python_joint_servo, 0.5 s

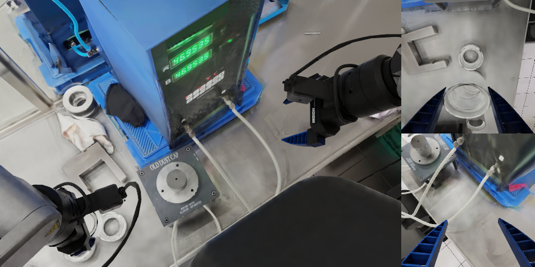R joints 26 -69 -39 -139 86 -77 66, 260 -290 203, 32 39 -87, 77 -64 0, 85. L joints -102 75 -99 -121 -84 -66 -62, 315 200 151, 0 0 -100, -100 6 0, 68. Camera 140 17 860, 29 -18 -94, -54 -84 0
right.servo_j([0.449, -1.203, -0.672, -2.418, 1.493, -1.345, 1.152])
right.gripper.move(0.085)
left.servo_j([-1.785, 1.312, -1.734, -2.121, -1.472, -1.159, -1.084])
left.gripper.move(0.068)

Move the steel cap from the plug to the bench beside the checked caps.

right.gripper.move(0.086)
left.servo_j([-1.691, 1.369, -1.764, -1.913, -1.453, -1.113, -0.655])
left.gripper.move(0.058)
